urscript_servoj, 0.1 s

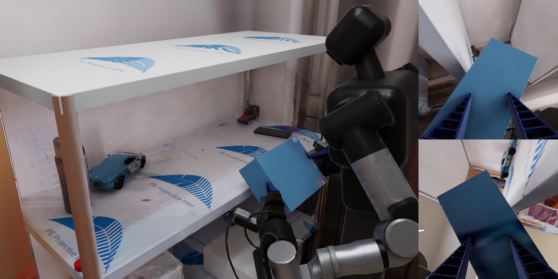R joints 22 -54 46 -126 -6 -34 -12, 181 -18 481, 60 79 15, 27 -3 -96, 55. L joints 32 18 27 -103 136 86 116, 206 237 481, 65 -74 17, -23 2 97, 54. Camera -204 1081 1027, 55 -75 -38, -81 -59 0
servoj([0.3821, -0.9479, 0.8066, -2.2012, -0.1061, -0.5866, -0.2070]) # right
rq_move(119) # right
servoj([0.5575, 0.3118, 0.4629, -1.7918, 2.3730, 1.4936, 2.0256]) # left
rq_move(121) # left

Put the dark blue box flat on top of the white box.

servoj([0.3484, -0.8850, 0.8895, -2.0182, -0.0455, -0.7176, -0.2205]) # right
rq_move(121) # right
servoj([0.5648, 0.2996, 0.3870, -1.6118, 2.3781, 1.5869, 2.2055]) # left
rq_move(120) # left
